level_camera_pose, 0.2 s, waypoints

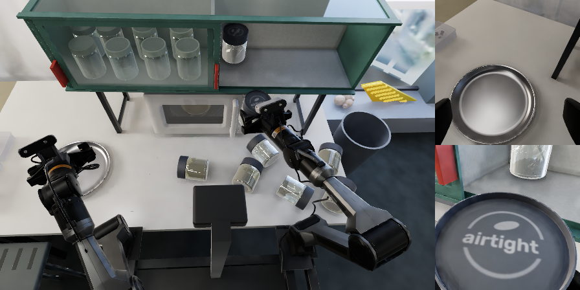R 135 620 531, -40 27 88, 91 2 41, 84. L -415 628 358, -46 55 70, 83 -2 55, 98. Camera 918, 2 84 54, 100 -2 0
R534655383460527588591502541084 L396657340454555570583498555098

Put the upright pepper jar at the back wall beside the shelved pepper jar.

R536644385463520591593499538044 L396657340454555570583498555099
